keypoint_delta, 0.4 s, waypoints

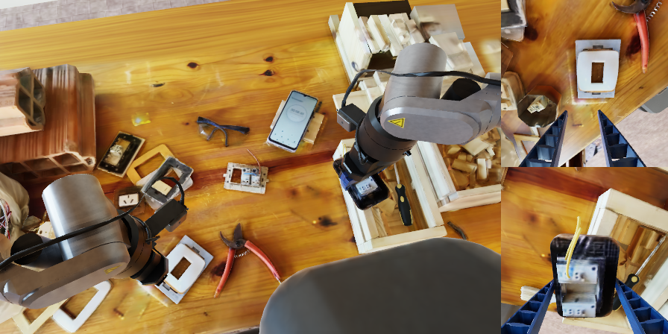R 235 651 243, 4 100 -6, 88 0 47, 75. L -197 668 71, 0 100 0, 80 0 -60, 39. Camera 783, 0 92 38, 100 0 0

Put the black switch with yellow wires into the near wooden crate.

R555502520528501529465501469 L500500500504500497497500502
